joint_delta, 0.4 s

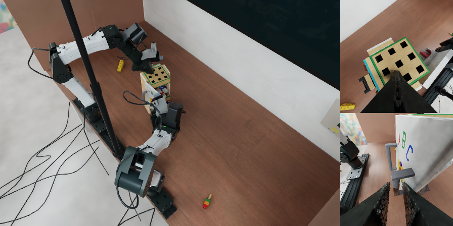R joints 27 64 29 1 -45 -25, 214 -4 182, 20 90 -39, 97 -22 0, 25. L joints -16 77 82 -65 16 23, 294 116 286, 41 -40 -82, -70 -71 0, 0. Camera -168 -549 1070, 38 44 -81, 76 -65 0

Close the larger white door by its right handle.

R500503500501501501475 L498518476486477500500
